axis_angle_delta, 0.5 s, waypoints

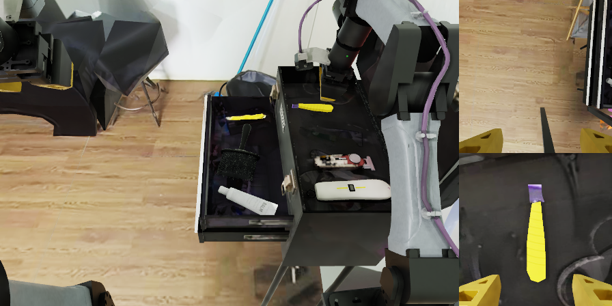R 496 -251 65, 3 16 -99, 97 -24 -1, 49. L 274 271 304, 43 -1 -90, -1 -100 0, 52. Camera -79 45 563, 62 -6 -78, -10 -100 0

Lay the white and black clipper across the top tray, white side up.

right position: 0.0 0.0 0.0; gripper: 4.9
left position: 0.2 0.0 0.1; rotation: 0.26 -0.97 0.02 0.7; gripper: 5.2
